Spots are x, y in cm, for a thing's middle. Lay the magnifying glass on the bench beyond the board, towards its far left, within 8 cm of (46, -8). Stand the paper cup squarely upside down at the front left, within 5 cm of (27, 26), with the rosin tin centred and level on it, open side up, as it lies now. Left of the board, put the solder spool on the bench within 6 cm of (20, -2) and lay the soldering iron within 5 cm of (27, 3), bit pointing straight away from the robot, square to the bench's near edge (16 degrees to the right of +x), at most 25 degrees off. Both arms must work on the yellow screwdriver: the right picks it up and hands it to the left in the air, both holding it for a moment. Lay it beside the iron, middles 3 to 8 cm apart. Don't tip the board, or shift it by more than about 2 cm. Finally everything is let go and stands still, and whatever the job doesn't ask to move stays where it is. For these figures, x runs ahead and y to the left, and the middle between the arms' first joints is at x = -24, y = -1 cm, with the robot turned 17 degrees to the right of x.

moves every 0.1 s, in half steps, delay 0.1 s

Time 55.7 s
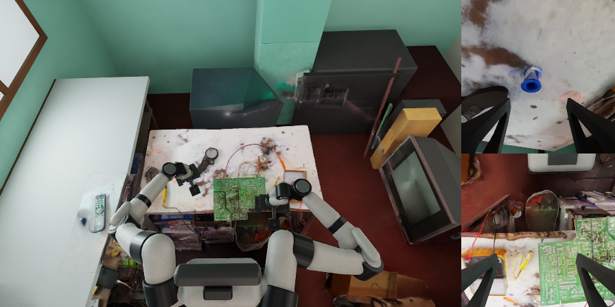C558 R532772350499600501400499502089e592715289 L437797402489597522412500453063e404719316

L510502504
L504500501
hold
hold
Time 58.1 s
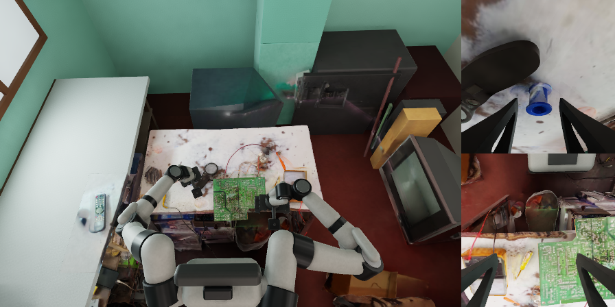C558 R532772350499600501400499502089e592715289 L439806403489597523410500456047e408723318

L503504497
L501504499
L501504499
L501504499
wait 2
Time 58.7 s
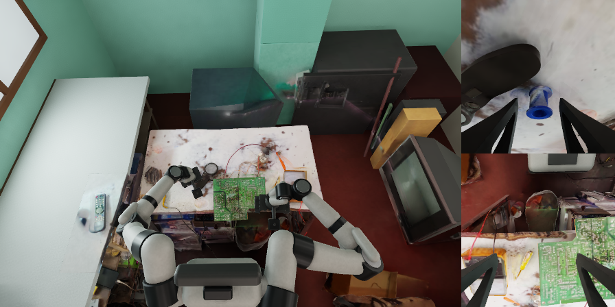C558 R532772350499600501400499502089e592715289 L439806403489597523410500456047e409723318

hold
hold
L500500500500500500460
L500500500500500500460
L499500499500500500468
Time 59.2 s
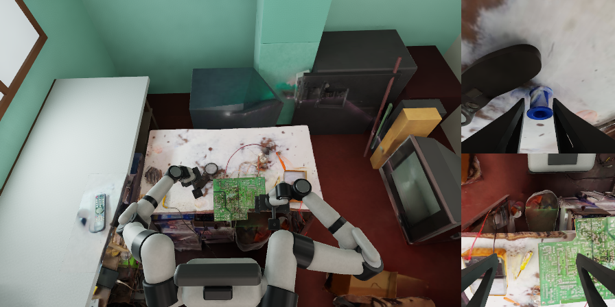C558 R532772350499600501400499502089e592715289 L439806403489597523410500455028e409723318

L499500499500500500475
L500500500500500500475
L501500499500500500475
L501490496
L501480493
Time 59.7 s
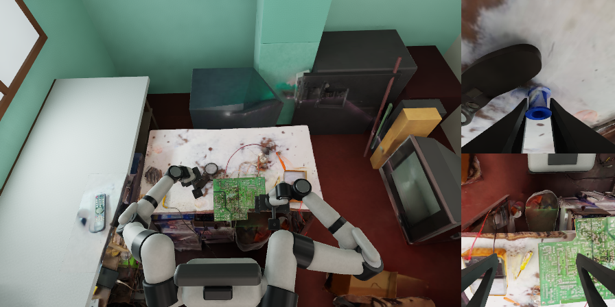C558 R532772350499600501400499502089e592715289 L439806403489597523410501456025e408723318

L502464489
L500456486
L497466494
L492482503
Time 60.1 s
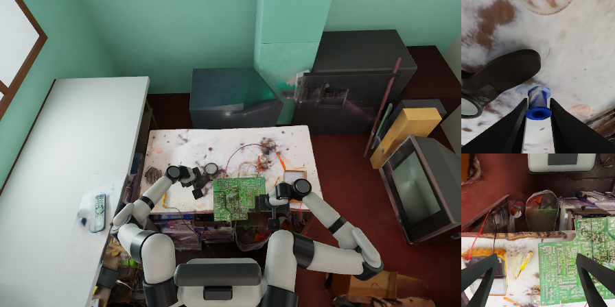C558 R532772350499600501400499502089e592715289 L440800400490597523410501456025e405721316

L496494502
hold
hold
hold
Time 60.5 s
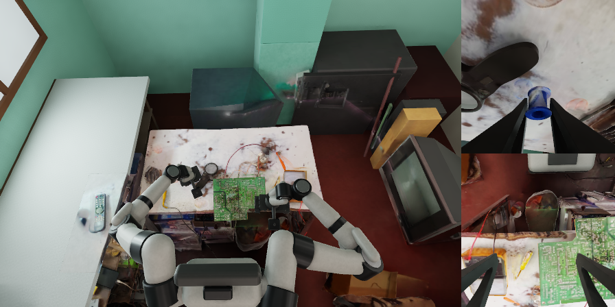C558 R532772350499600501400499502089e592715289 L440800400490597523410501456025e404720316

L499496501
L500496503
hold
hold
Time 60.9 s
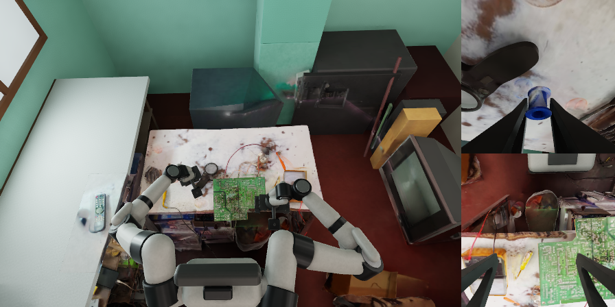C558 R532772350499600501400499502089e592715289 L440799400489597523410501455025e404719316

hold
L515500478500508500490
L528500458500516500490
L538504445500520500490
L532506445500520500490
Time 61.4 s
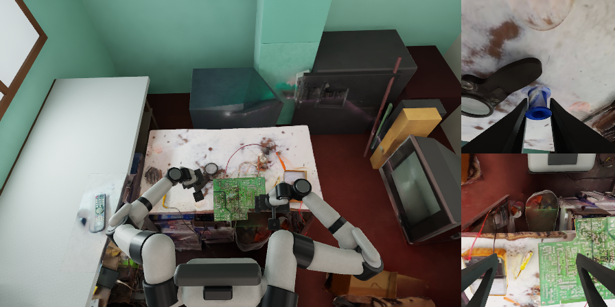C558 R532772350499600501400499502089e592715289 L444798395491597524407500463025e402718314

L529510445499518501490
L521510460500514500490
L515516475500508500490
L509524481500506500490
